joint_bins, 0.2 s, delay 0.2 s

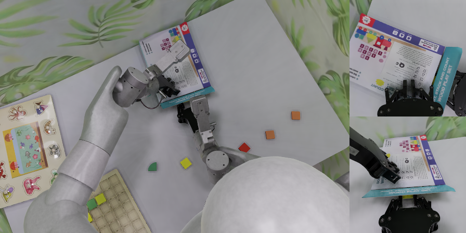R joints -11 13 -43 -96 23 5 -50, 408 -89 23, 90 -10 -43, -11 -99 0, 23. L joints -55 14 75 -70 -30 46 -30, 476 -65 51, 17 -49 -85, -95 -32 -1, 9. Camera 120 92 1124, 23 -11 -97, -44 -90 0

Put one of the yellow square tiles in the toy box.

130 127 129 130 128 128 129 45 128 128 128 128 128 128 128 35
